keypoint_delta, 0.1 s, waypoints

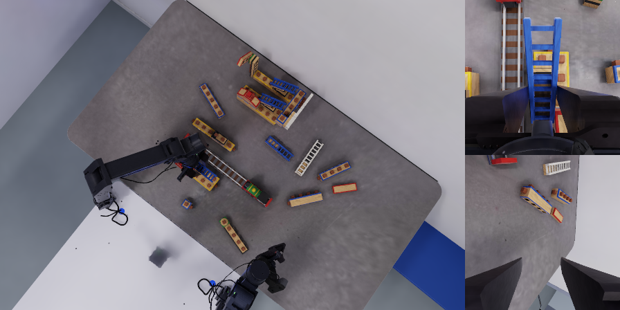R 154 1343 -149, 63 58 52, 43 -81 40, 46. L -126 1425 133, 34 90 -27, -62 0 -78, 31. Camera 1526, -1 99 13, 100 1 0

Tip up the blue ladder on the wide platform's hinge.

R501500500500498501497506498 L498502503525497520486497471
